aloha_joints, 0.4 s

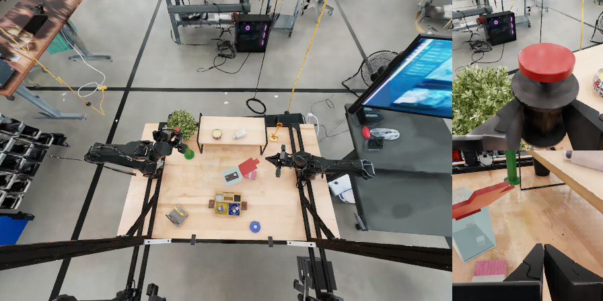R joints -5 21 7 -4 11 4, 60 -214 146, 29 90 -32, 95 -30 1, 0. L joints -1 45 47 -44 -59 -37, 136 265 281, 84 -41 -34, -44 -90 0, 25. Camera -302 11 1037, 42 1 -91, 1 -100 0
[-0.017, 0.780, 0.821, -0.760, -1.035, -0.638, 0.32, -0.085, 0.370, 0.123, -0.065, 0.191, 0.067, 0.00]

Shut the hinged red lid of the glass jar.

[-0.018, 0.772, 0.783, -0.734, -1.036, -0.640, 0.14, -0.085, 0.370, 0.123, -0.065, 0.191, 0.067, 0.00]
